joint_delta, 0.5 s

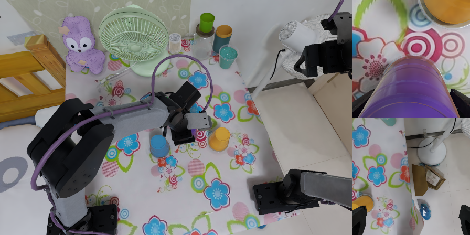R joints -12 75 90 -80 -7 -11, 275 -350 315, 45 4 -89, 1 -100 -3, 89. L joints -51 116 73 -31 11 38, 244 -36 39, 3 -33 -94, -100 -1 -3, 69. Camera -7 35 715, 42 -5 -91, -12 -99 0

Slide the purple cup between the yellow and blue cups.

R500500500500500500499 L462466456492515506497
